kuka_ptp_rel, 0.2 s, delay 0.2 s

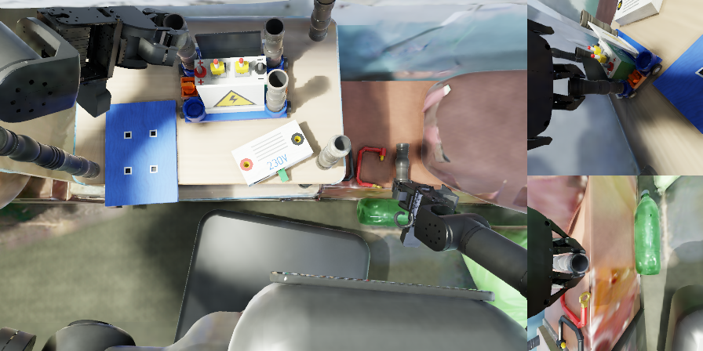R joints -12 -49 73 -70 100 0 19, 324 -365 -300, 50 -2 -87, 3 100 0, 37. L joints -136 62 -151 -115 -78 -19 -1, 512 232 176, 57 -45 -69, 62 79 -1, 37. Camera 168 55 730, 16 1 -99, 5 -100 0

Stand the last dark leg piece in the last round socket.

R: GRIP(26.1)
L: PTP_REL {A1 0.82, A2 -0.19, A3 -0.02, A4 0.13, A5 0.01, A6 0.74, A7 -0.47}
L: GRIP(26.3)
